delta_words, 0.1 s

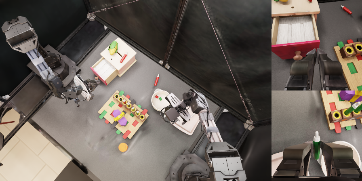R 153 989 171, -48 85 -22, -62 -15 77, 13. L -214 1000 348, 64 63 45, 61 -5 -79, 0. Camera 1107, -1 96 29, 100 1 0

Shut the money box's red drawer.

R left 67 up 20 near 5 tipnear 14 cw 6 tipleft 17 close 13 L left 1 down 35 away 22 tipaway 1 ccw 8 tipleft 3 open 1
